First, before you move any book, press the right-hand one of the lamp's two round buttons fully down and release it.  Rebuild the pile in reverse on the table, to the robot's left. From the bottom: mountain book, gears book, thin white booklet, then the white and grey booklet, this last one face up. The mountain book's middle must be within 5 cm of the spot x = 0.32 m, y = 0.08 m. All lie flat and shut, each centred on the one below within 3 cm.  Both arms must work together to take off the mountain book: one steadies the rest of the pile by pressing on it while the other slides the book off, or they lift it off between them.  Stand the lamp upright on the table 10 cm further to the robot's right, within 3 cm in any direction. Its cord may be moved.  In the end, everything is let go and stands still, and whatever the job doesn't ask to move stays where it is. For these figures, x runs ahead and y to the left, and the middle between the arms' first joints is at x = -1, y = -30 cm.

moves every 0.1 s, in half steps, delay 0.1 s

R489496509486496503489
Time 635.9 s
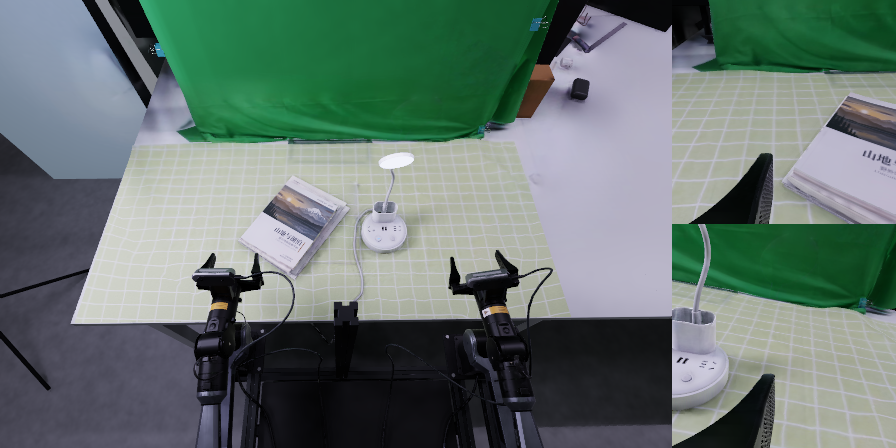C561 R583701340496519598598482508100 L437704341500521598600501500100

R478492518474490504489
R467488529463486505483
R463486535461486504489
R460494540460486502483
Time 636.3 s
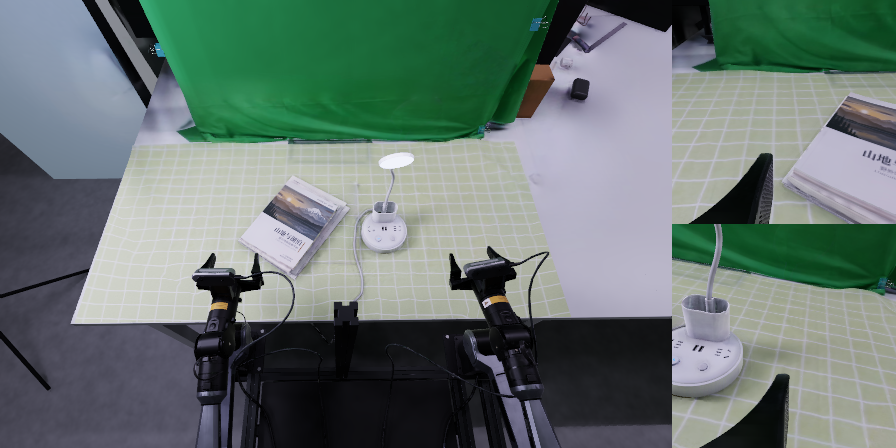C561 R579700343490536593598487516080 L437704341500521598600501500100

R458500542460486502488
R454508546460488502483
R451512550460490500488
R447520551458490498483
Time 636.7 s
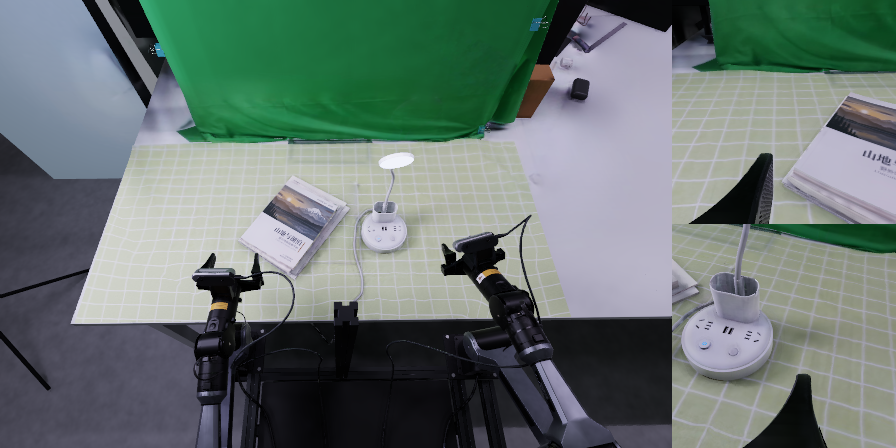C561 R571701350482557580596493527058 L437704341500521598600501500100

R447526553458490494488
R443536551461490492482
R441542549463490493488
R459532534472494493494
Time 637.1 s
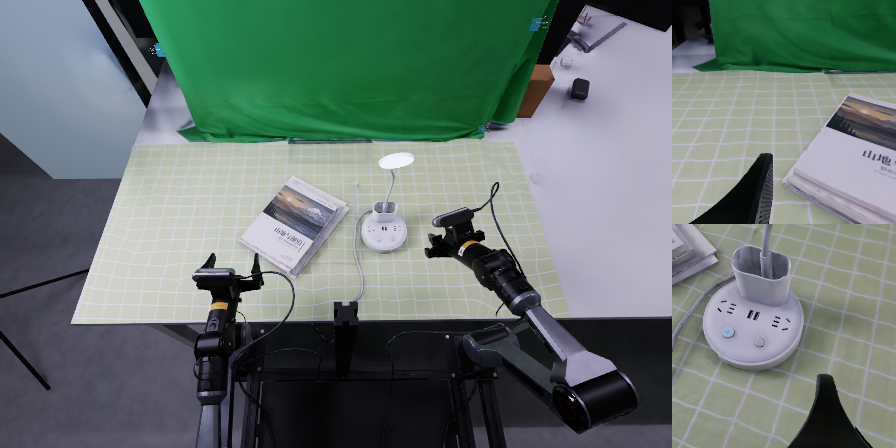C561 R562707358480575563594497533035 L437704341500521598600501500100

R459536532474494494488
R455542532472494493488
R457540530474494494493
R455546526475494492487
